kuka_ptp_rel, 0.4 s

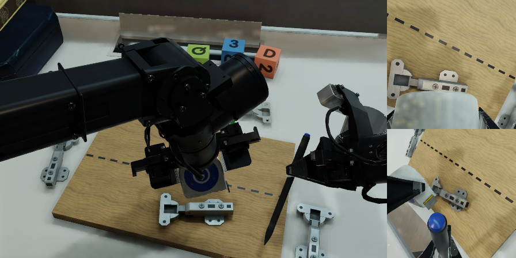R joints 2 87 66 -45 -48 -9, 331 -164 163, 24 75 -61, 44 -65 -62, 9. L joints -51 120 113 -67 -15 -67, 337 -30 132, 33 -5 -94, 30 -94 16, 64. Camera -29 -67 613, 68 9 -73, 13 -99 0

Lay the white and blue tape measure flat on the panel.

R: PTP_REL {A1 3.99, A2 8.37, A3 5.94, A4 -1.63, A5 4.72, A6 30.34}
R: GRIP(0.0)
L: PTP_REL {A1 16.67, A2 6.43, A3 7.34, A4 -8.78, A5 20.89, A6 -5.90}
L: GRIP(23.0)
